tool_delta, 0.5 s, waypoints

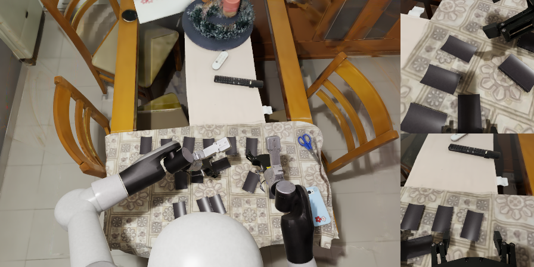R 222 1104 386, -14 59 79, 99 2 16, 69. L 49 1190 358, 49 85 20, 39 -1 -92, 64. Camera 1243, 0 92 38, 100 0 0

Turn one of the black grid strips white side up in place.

R492482497515497516500 L493498533500500500499
